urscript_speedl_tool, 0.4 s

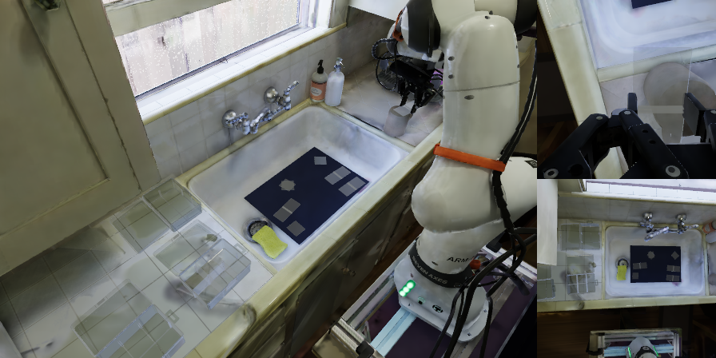R 504 716 1037, -3 100 -1, -54 -1 84, 46. Camera 868, 0 73 69, 100 0 0

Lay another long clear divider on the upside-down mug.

speedl(in_tool([-0.008, 0.010, 0.021, 0.01, -0.01, 0.02]), a=5)
rq_move(238)
